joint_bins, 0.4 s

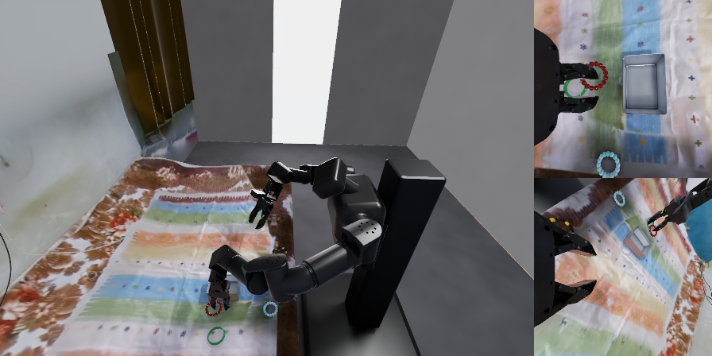R joints -12 -52 4 -132 -58 80 5, 421 -217 187, 44 39 -81, 65 -76 -1, 30. L joints -91 31 -115 -81 31 44 -47, 528 201 85, 6 0 -100, -100 -1 -6, 9. Camera 283 825 1173, 5 -84 -54, -100 -6 0

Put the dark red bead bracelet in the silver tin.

128 128 128 128 128 128 128 92 133 93 145 154 143 136 118 0
